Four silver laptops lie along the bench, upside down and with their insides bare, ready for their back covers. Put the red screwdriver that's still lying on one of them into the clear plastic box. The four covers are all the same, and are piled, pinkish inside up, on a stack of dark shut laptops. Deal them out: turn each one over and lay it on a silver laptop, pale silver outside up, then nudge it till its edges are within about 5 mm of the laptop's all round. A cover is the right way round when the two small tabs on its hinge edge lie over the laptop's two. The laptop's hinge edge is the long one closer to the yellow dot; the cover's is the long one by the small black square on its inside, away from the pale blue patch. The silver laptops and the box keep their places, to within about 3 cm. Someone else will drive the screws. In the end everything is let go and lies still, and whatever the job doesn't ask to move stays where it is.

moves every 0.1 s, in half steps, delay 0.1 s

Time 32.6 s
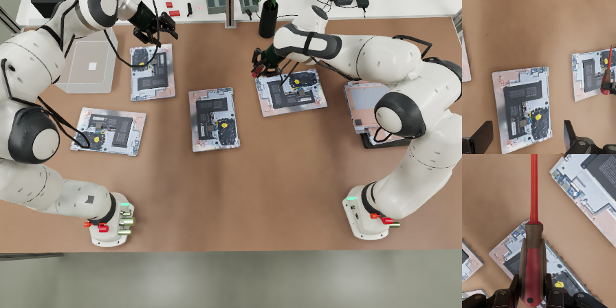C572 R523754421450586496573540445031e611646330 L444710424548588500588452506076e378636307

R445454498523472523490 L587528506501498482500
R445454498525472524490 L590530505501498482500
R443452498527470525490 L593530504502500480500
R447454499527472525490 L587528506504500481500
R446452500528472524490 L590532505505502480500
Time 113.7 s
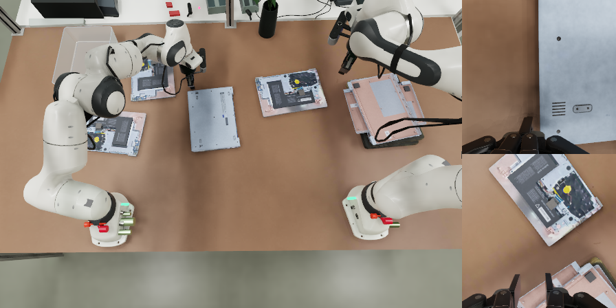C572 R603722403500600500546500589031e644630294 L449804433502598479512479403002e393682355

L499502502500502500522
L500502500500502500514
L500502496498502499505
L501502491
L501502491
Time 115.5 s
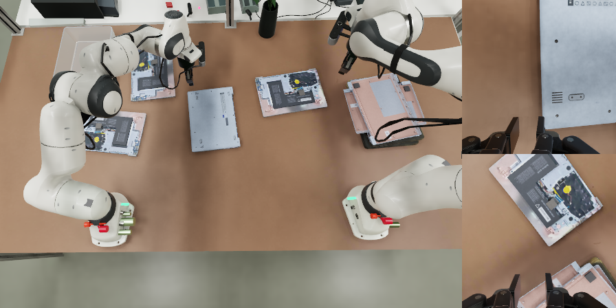C572 R603722403500600500546500589031e644630294 L449792435501598480511480403025e393677352

L544362424498504499540
L545372406497502498540
L547382395498500499540
L549386392498500499536
L546392397498500499528
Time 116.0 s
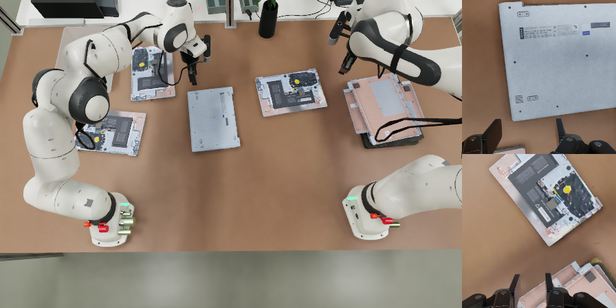C572 R603722403500600500546500589031e644630294 L458768421501598479506479402065e392662342

L541398404498500499519
L533414426500498500511
L524428444
L516452470
L511472486498494496500
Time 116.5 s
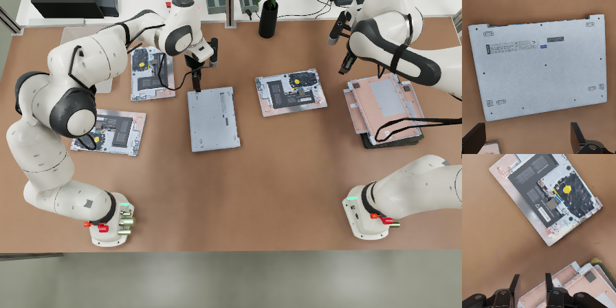C572 R603722403500600500546500589031e644630294 L465752405499598480503480402088e391651330

L510484499498494496500
L510490503498494496500
L511490509499494495500
L511488509499494495500
L513488510499494495500
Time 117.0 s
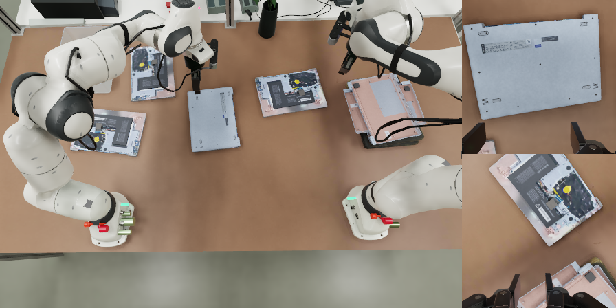C572 R603722403500600500546500589031e644630294 L464752403498598479503479402088e391649328

L512486512499494495500
L512486512499494495500
L512486512499494495500
L512486512499494495500
L512486512499494495500
L512486512500496496500
L510488511
L508492510
L508496507
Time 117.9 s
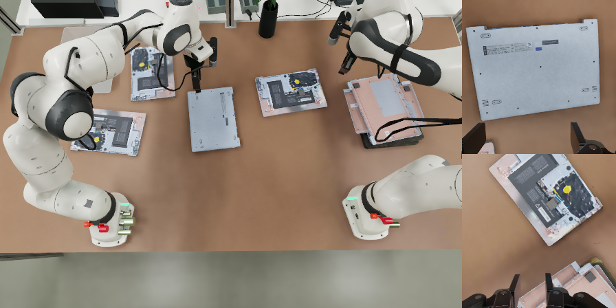C572 R603722403500600500546500589031e644630294 L465750404500598479504479402088e391649328

L508498507
L506498506
L506498506
L506498506
L506498506
L506498506
L507498504
L507498504
L505500503
L505502503
L504502500
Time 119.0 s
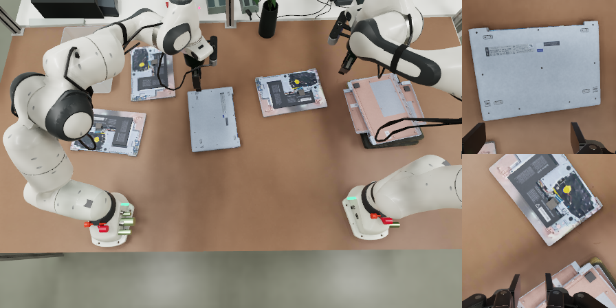C572 R604722403500600500546500589031e644630294 L465749405501598480505480402088e391649328

L504502500
R521500496499506502512 L504502500
R542500492498510503512 L504502500
R570498488497518505509 L504502500
R590496482498524508500 L504504500
R582494479498522508500 L504504500
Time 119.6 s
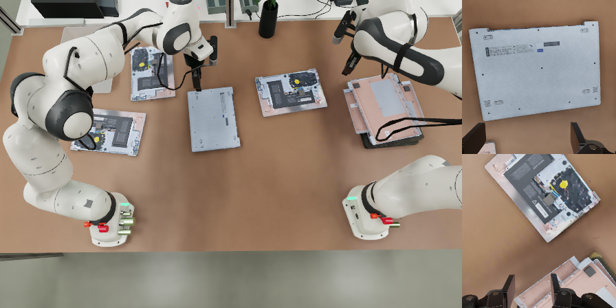C572 R609723403499600499550501586043e645630293 L465749405501598480505480402088e391649328

R583494475498522508500 L504504500
R584494473498524508500 L504504500
R586496473498526508500 L504504500
R594496472498526508500 L503504502
R596496472497526510500 L503504502
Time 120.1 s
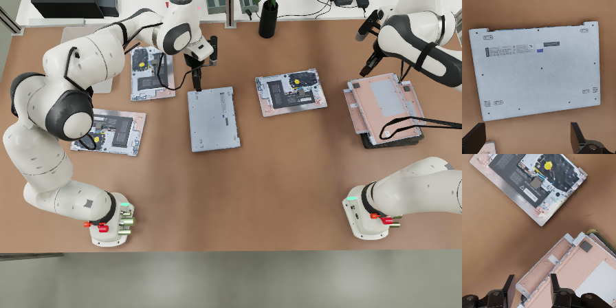C572 R625722401495600499563504578042e649631287 L466749404501598480505479402088e391649328

R594496472497526510500
R593496474495528509500
R593496474495528509500
R592496476495526509500
R592498476495526509500
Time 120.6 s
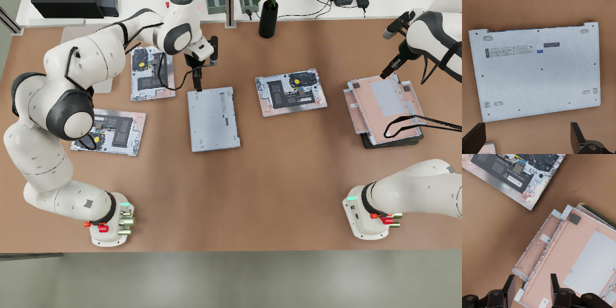C572 R644721397490600498575509566042e652632282 L466750405501598479505479402088e391650329

R593496477495526509500
R591496477495526509500
R591494480495526509500
R592490483495526509500
R593488486493526508500
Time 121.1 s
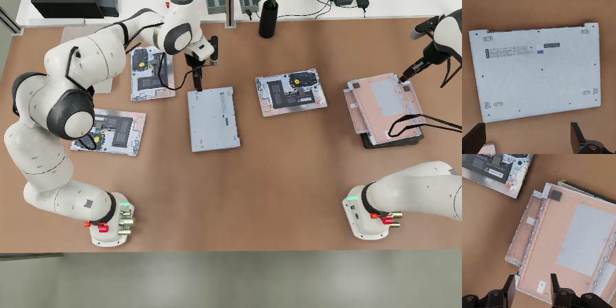C572 R661722393486599497584514552042e654632280 L466750405501598479505479402088e391650329

R594488487493526508500
R596490488492526509500
R594492491490526508500
R589494495490524508500
R577496500492520509500
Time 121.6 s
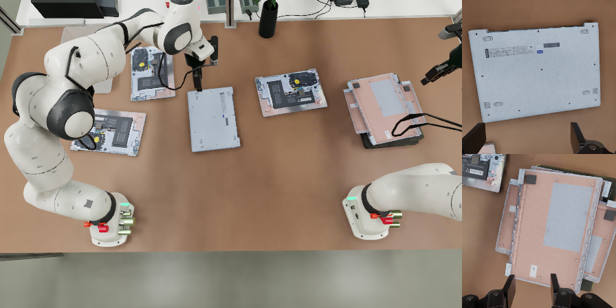C572 R681720387482598497592518535042e654632280 L466750405501598479505479402088e391650329

R562496505493516508500
R551496505493512508500
R535496507496508507500
R530496509496506507500
R525496508498504508500
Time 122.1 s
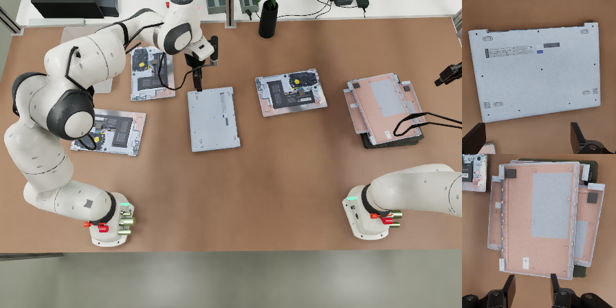C572 R690720386480598496595520525042e654632284 L466750405501598479505479402088e391650329

R525496508498502508500
R525494505498502508500
R525494505499502506500
R525494505499502506500
R521496508499502506500
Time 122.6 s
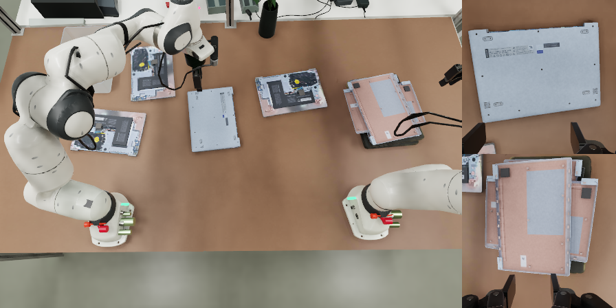C572 R694720386479598495595521521042e654632286 L466750405501598479505479402088e391650329

R514496508500500507500
R511496509500498507500
R507496509500498507500
R505496508500498507500
R504496509501498505500
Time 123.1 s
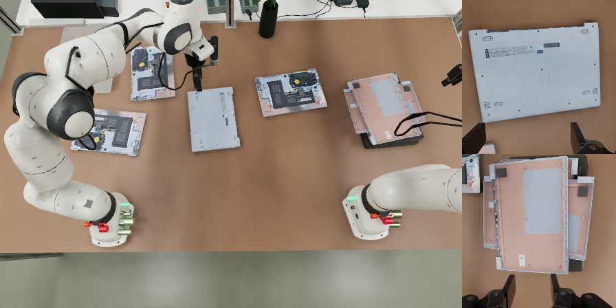C572 R695720386479598495595522520042e654632287 L466750405501598479505479402088e391650329

R504496509501498505500
R504496509501496505500
R504496509501496505500
R504496509501498505500
R504496509501498505500
R504496509501498505500
R504496509501498505500
R504496509501498505500
R504496509501498505500
R505496508
R506498506
R503500502
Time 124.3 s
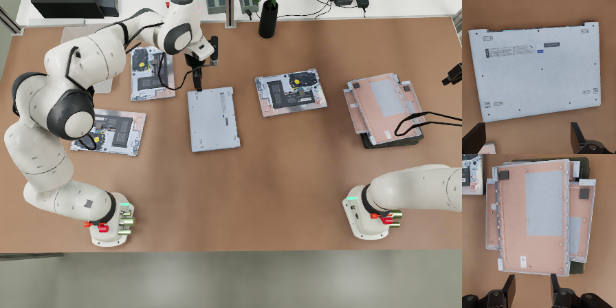C572 R695719386477597495595524521042e654631289 L466750405501598479505479402088e391650329

hold
hold
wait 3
R500526507501500498500
R502552515
R503582525501500494500
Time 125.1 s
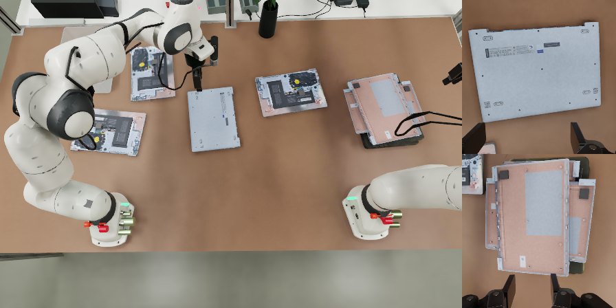C572 R696720387476597495595524521042e653631291 L466750405501598479505479402088e391650329

R507602532502500492500
R505600531501500491500
R505602531503500490500
R505600534504500489500
R504604535504500489500
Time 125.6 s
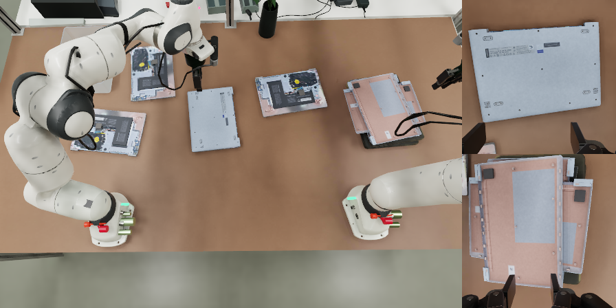C572 R697737391480598495596521521042e651632300 L466750405501598479505479402088e391650329

R501578526505498491500
R501580526505498491500
R500584528506498490500
R500594531507500488500
R498578522504500489500
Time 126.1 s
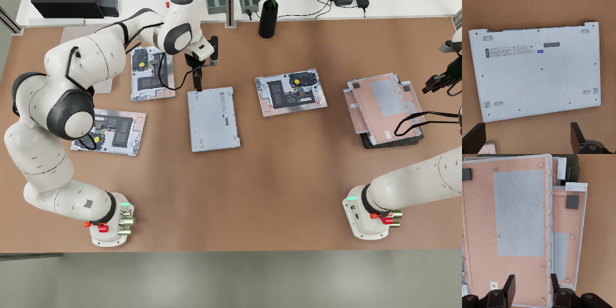C572 R698750395484599496596516521042e650633308 L466750405501598479505479402088e391650329

R498582522503500488500
R497586524505498487500
R496586526507498485500
R497592521507498485500
R496590519506498483500
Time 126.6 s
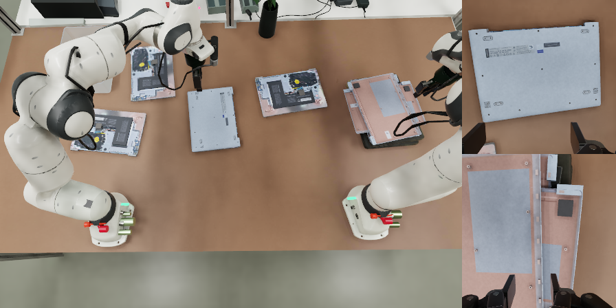C572 R699764399490599497597510521042e647635318 L466750405501598479505479402088e391650329

R493568515505498487500
R493560512505498487500
R493552512506498490500
R492544509506498490500
R491542507506498494500
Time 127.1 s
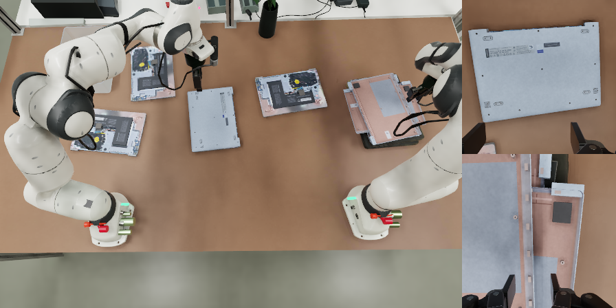C572 R700776400497600498598503521042e645639327 L466750405501598479505479402088e391650329

R490538505505500496500
R490532505
R492530505
R494524506505498496500
R495522504505498496500
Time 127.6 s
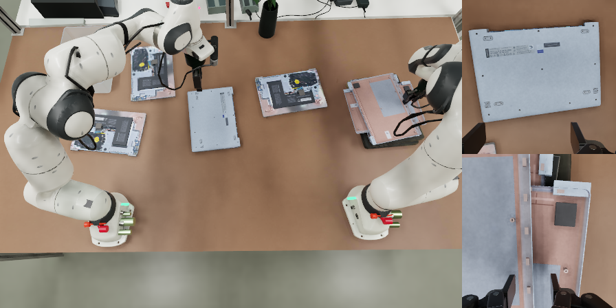C572 R699782401499600498598502521042e643641331 L466750405501598479505479402088e391650329

R495522504505498499500
R495522504
R495516504
R495512504
R494506506505500496500
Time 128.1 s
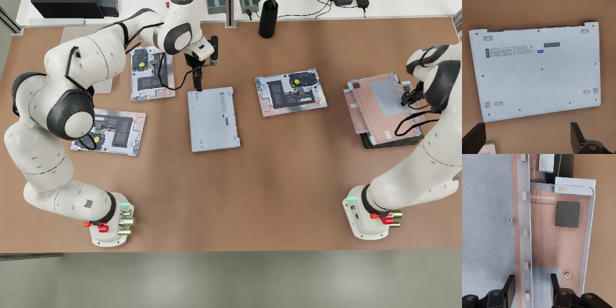C572 R699784400498600498598502522042e643642333 L466750405501598479505479402088e391650329

R493504508505500496500
R494502506505500496500
R494502506
R494502506
R494502506
R494502506
R494502506
R492504502
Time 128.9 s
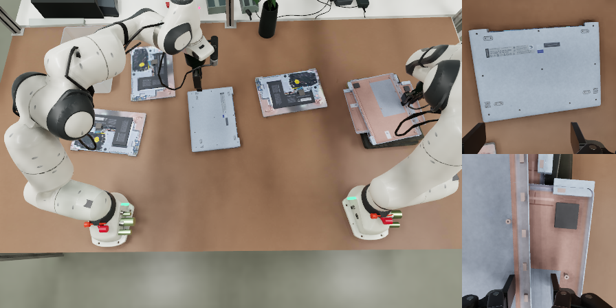C572 R700784401499600499598501522042e643642333 L466750405501598479505479402088e391650329

R491504499
R493502496
R493502496
R493502496
R493502496
R493502496
R493502496
R493502496
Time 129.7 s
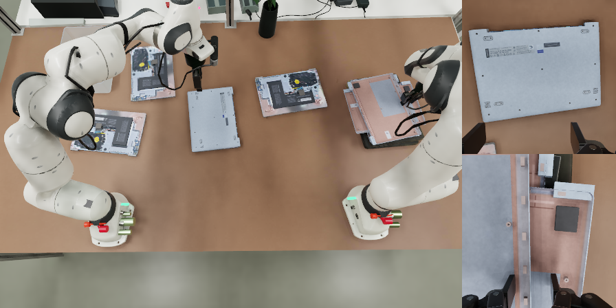C572 R699785402500600500597500522042e643642333 L466750405501598479505479402088e391650329

R493502496
R493502496
R493502496
R493502496
R493502496
R493502496
R493502496
R493502496
R493502496
R493502496
R493502496
R493502496
R493502496
R493502496
R493502496500502500460
R493502496500502500460
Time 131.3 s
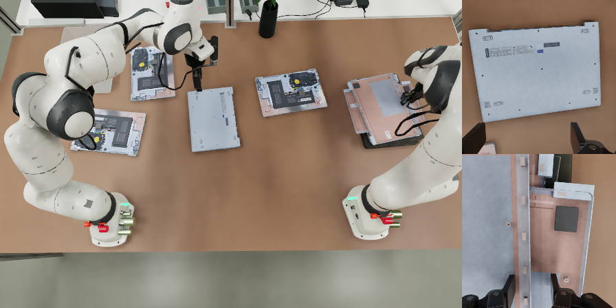C572 R699785402500600500597500522039e643642333 L466750405501598479505479402088e391650329

R495502497500502500461
R499504495500502500471
R504504493498502499480
R504504493498502499490
R502504492
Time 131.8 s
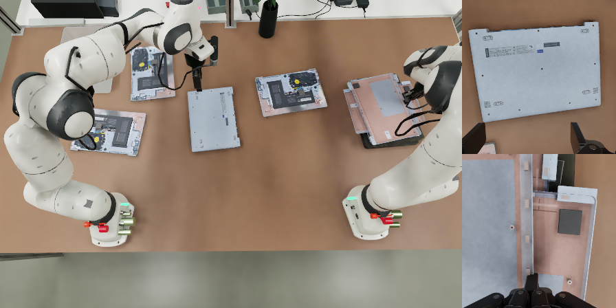C572 R698784402500600501597500522002e643642332 L466750405501598479505479402088e391650329

R502504492
R502504492
R502504492
R502504492
R502504492
R502504492
R502490492 L503496499499496497468
R502476492 L505492499496492495468
R502452492 L508488498495488492470
R501428494 L512486496495486490479
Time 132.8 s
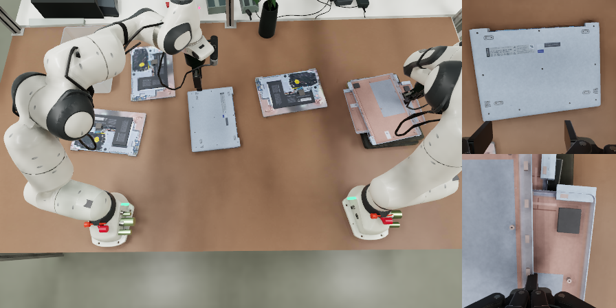C572 R699784402501600500598499522001e643641332 L466750405501598479506479402073e391650329

R495408497501496503499 L519484495491482488488
R486396501501490505499 L522482495490478485500
R458410503503476507499 L529480494487476483500
R435428503501462505499 L534480495488474481500
R410450502501458505499 L535482496488474481500
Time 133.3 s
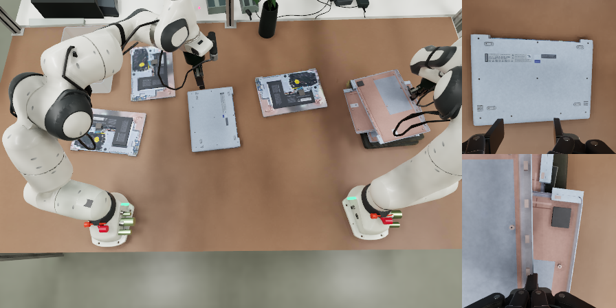C572 R699774402503600500596497527002e644637324 L469747404510596475516474405056e390649328

R393464499499456506499 L536484498489476484500
R387470498500458507499 L538486499490478485500
R389472499501460505499 L539488500490480485500
R391472500501464505499 L542488500491480483500
R392470501502466504499 L544488501491480483500
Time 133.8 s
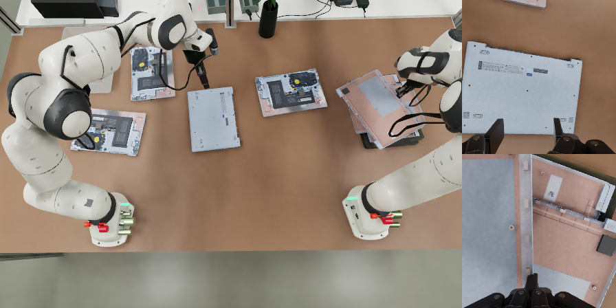C572 R679771402502600499587499550002e644634316 L474744402520593470526466410056e390649328

R422472502502476504499 L536492503492484486500
R422472502502478504499 L536494503491484488500
R419474503502480504499 L538494502491484488500
R409476504503478502499 L546494502490482485500
R425476504503484502499 L539496505492486486500
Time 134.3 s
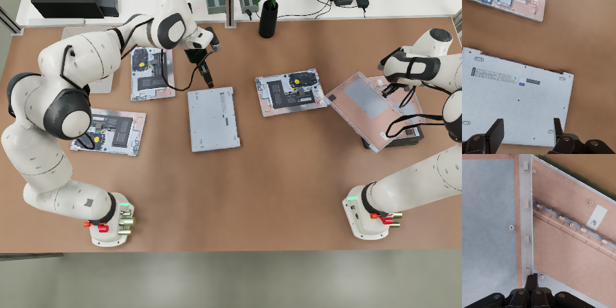C572 R666770403501600499579499561002e643633312 L477742401526591468532461414056e389649328

R421476504503484502499 L541498506490486485500
R420476506503482502499 L544498505490484485500
R407476507503480502499 L550498507489482484500
R426478507503484502499 L543500507489484487500
R423478508503484502499 L544500508489484487500
